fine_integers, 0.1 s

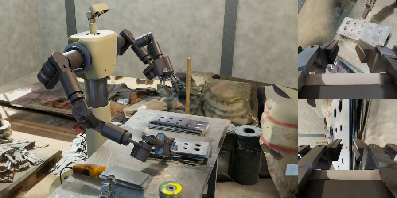R 550 -235 85, 9 83 -56, 6 -56 -82, 28. L 467 24 299, 48 -32 -81, -81 -52 -27, 38. Camera 948 -1674 900, -32 88 -34, 94 34 0
54981,-23465,8501,-21640,-170,-1322,2767,46673,2354,29873,25491,-15177,9478,3782

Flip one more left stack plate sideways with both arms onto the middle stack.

54137,-23337,8361,-21733,-118,-1229,2800,46468,2177,29768,25476,-15237,9465,3974
